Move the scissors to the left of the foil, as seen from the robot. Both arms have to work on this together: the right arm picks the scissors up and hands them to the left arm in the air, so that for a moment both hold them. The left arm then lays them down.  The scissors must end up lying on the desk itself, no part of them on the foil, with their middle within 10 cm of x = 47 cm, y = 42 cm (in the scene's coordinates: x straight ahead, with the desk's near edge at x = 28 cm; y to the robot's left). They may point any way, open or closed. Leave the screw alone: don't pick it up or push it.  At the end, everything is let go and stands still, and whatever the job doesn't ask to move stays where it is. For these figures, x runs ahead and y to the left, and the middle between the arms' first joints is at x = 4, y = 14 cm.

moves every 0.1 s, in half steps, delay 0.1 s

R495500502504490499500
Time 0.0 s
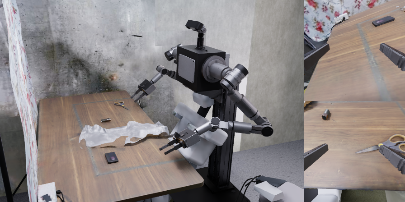C520 R465691771427562472466502594092e577669828 L513691577413537468479529593092e651672604

R483490507508478501500
R476490513513462500500
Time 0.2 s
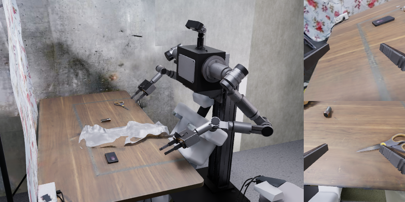C520 R466692771430564469461501592092e574668833 L513691577413537468479529593092e651672604

R470490517517452500500
R467490520520446499494
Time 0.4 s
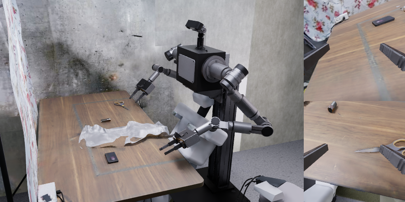C520 R464692772436567462447498585093e566663843 L513691577413537468479529593092e651672604

R468490518520442499494
R465490521520442499495
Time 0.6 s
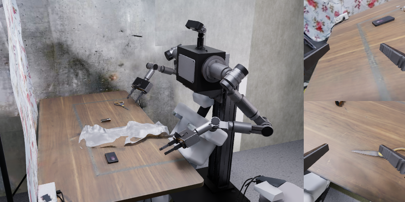C520 R461693774447571454430493571089e554656854 L513691577413537468479529593092e651672604

R465488519520442499500
R465490521520442499500
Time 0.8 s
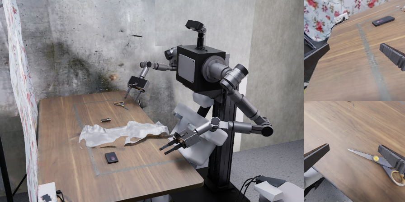C520 R458693776459575448415490552087e543649860 L513691577413537468479529593092e651672604

R464486517518442498500
R463486519520444499495
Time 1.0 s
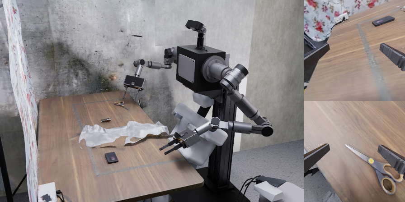C520 R456693779473580446405489531087e532646861 L513691577413537468479529593092e651672604

R461484520520444499495
R462486518518442498495
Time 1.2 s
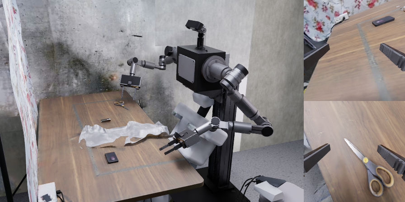C520 R454693781487585448401490508084e520648857 L513691577413537468479529593092e651672604

R460486515518442498500
R462486516518446498500
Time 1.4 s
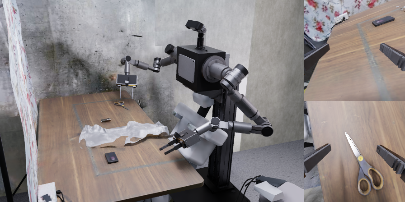C520 R451693783501588453402492484082e507650850 L513691577413537468479529593092e651672604

R463486519517448500500
R469494516515456501495
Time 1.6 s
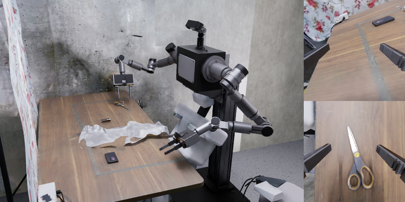C520 R448693786512591460407496463081e497650843 L513691577413537468479529593092e651672604

R472498511511464500495
R478512509508478501495
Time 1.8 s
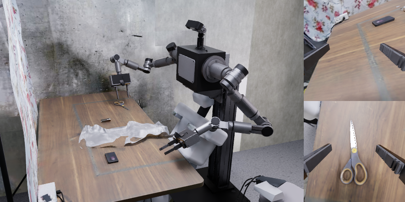C520 R446693787519593468414499448079e490648838 L513691577413537468479529593092e651672604

R483526505506488502500
R489516502501494503500
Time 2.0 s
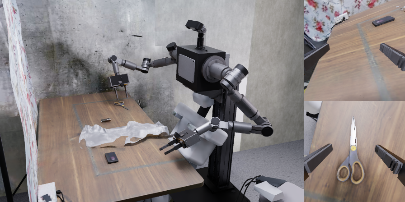C520 R445696788522593472418501442076e487647835 L513691577413537468479529593092e651672604

R489498500
R491492501
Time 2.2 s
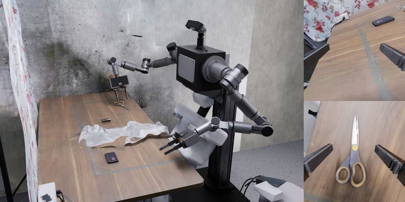C520 R445698788523594473420503441076e487648834 L513691577413537468479529593092e651672604

R491494501
R491494501
R496496501
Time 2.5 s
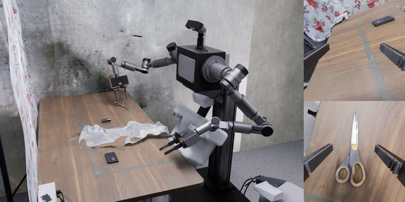C520 R445698788523594473419502441076e487648835 L513691577413537468479529593092e651672604

R497498501
hold
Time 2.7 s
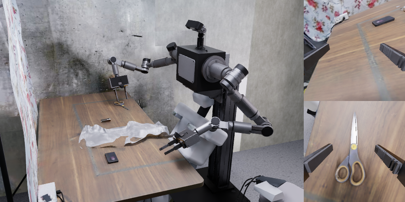C520 R444698788522594473419502441076e487648835 L513691577413537468479529593092e651672604

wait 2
R500516500500500500490
R500532500500500500490
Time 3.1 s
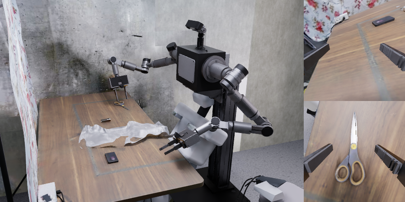C520 R444698788521594472419501441073e487648835 L513691577413537468479529593092e651672604

R501540498500502500486
R503544499500502500489
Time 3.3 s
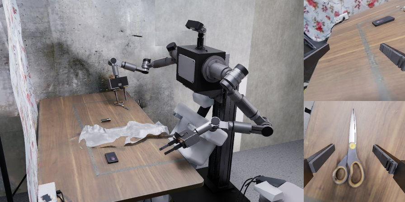C520 R443701788521594472419500441065e488649835 L513691577413537468479529593092e651672604

R502534501500500500486
R502526501500500500489
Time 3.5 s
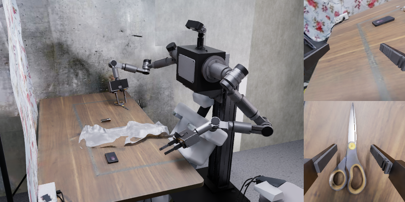C520 R444705788521594472419500442057e489650835 L513691577413537468479529593092e651672604

R502518501500500500494
R502514501
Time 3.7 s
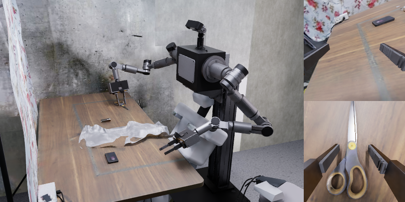C520 R444708788520594472419500442051e490651835 L513691577413537468479529593092e651672604

R500508500
hold
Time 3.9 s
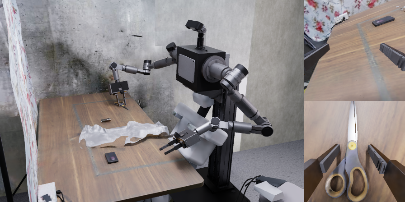C520 R444709788520594472419500442050e490651835 L513691577413537468479529593092e651672604

hold
hold
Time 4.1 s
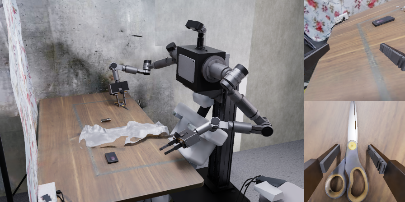C520 R444709788521594472419500442050e490652835 L513691577413537468479529593092e651672604

R504504501500500500488
R506508500500500500488
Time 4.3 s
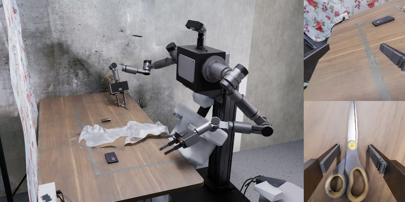C520 R444709788521594472419500442047e490652835 L513691577413537468479529593092e651672604

R504504501500500500460
R500500500500500500460
